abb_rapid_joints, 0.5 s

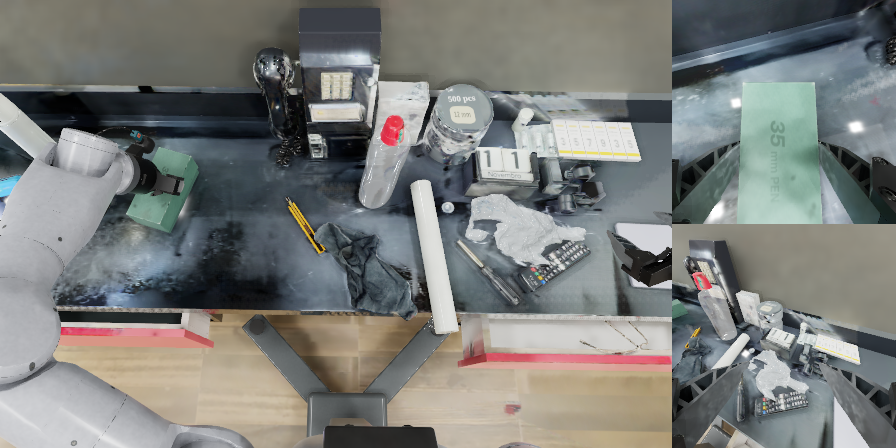R joints 4 29 18 -115 76 49 37, 357 -407 264, 78 30 -55, 37 -93 1, 82. L joints -42 -42 76 -74 -108 39 -24, 520 404 53, 35 -10 -93, -29 -96 0, 74. Camera 114 43 899, 35 0 -94, 1 -100 0
T_ROB_R: MoveAbsJ [4.0,29.1,17.5,-114.9,76.0,48.9,37.3], vmax, fine, tool0;
T_ROB_R: g_MoveTo 82.1;
T_ROB_L: MoveAbsJ [-42.5,-42.4,76.1,-73.7,-108.2,38.7,-23.6], vmax, fine, tool0;
T_ROB_L: g_MoveTo 73.5;

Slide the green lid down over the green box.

T_ROB_L: MoveAbsJ [-39.9,-43.0,75.6,-72.9,-108.8,37.7,-22.8], vmax, fine, tool0;
T_ROB_L: g_MoveTo 59.2;
